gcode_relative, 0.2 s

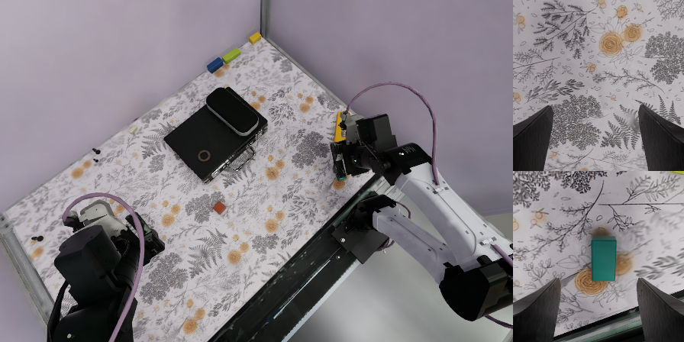R 155 -373 72, 40 -18 -90, -43 -90 -1, 61. L 346 182 195, 65 -11 -75, -15 -99 2, 70. Camera 152 -10 765, 24 -20 -95, -66 -75 0

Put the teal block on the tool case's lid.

T1 G91 G1 X0.0 Y0.0 Z0.0 A0.0 B0.0 C0.0 S60.2
T2 G91 G1 X-7.6 Y15.4 Z2.3 A0.3 B0.5 C1.4 S70.4
